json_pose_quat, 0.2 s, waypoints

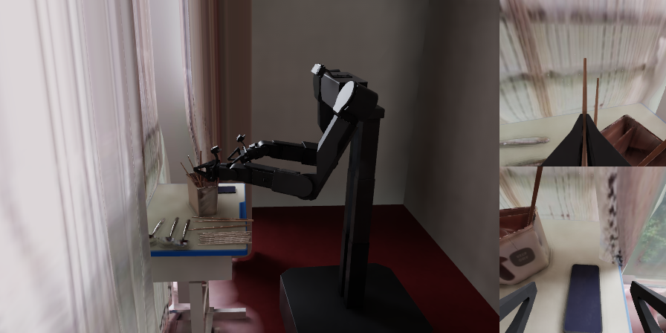R 444 -230 145, 92 1 -38, 2 -100 1, 99. L 600 -13 195, 95 -31 -2, -31 -95 0, 3. Camera 549 1788 861, -9 -93 -34, -100 10 0
{"right": {"position": [0.444, -0.230, 0.145], "rotation": [0.001, -0.832, -0.009, -0.555], "gripper": 0.099}, "left": {"position": [0.600, -0.013, 0.195], "rotation": [0.111, 0.705, -0.112, 0.692], "gripper": 0.003}}

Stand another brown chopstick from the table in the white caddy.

{"right": {"position": [0.444, -0.230, 0.149]}, "left": {"position": [0.602, -0.010, 0.188], "rotation": [0.105, 0.712, -0.108, 0.686], "gripper": 0.000}}
